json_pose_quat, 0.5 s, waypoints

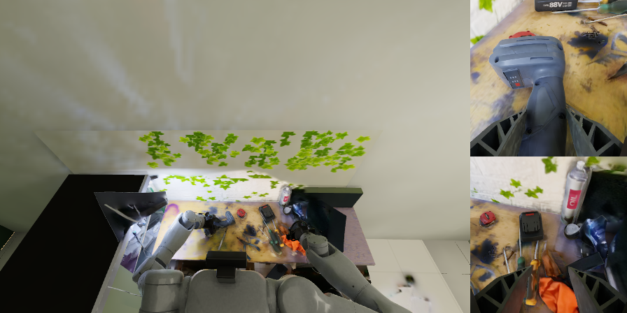R 353 -306 218, 68 15 -71, 23 -97 1, 37. L 440 97 43, 26 -66 -70, -93 -38 1, 39. Camera -103 -43 1277, 67 4 -74, 3 -100 -3
{"right": {"position": [0.353, -0.306, 0.218], "rotation": [0.039, -0.920, -0.107, -0.376], "gripper": 0.037}, "left": {"position": [0.440, 0.097, 0.043], "rotation": [0.220, 0.767, -0.513, 0.316], "gripper": 0.039}}

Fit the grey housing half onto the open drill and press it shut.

{"right": {"position": [0.387, -0.244, 0.131], "rotation": [0.012, -0.973, -0.187, -0.132], "gripper": 0.030}, "left": {"position": [0.435, 0.098, 0.039], "rotation": [0.220, 0.773, -0.511, 0.306], "gripper": 0.020}}
